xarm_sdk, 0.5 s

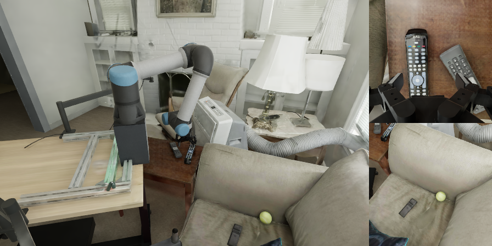R 321 217 86, 0 0 -100, -91 42 0, 85. Camera 98 -855 866, 17 86 -48, 98 -19 0
arm.set_servo_cartesian([321.2, 217.5, 86.3, 179.9, 0.0, -114.6])
arm.set_gripper_position(847)

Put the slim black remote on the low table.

arm.set_servo_cartesian([314.9, 133.1, 173.6, 180.0, 0.0, -120.8])
arm.set_gripper_position(848)
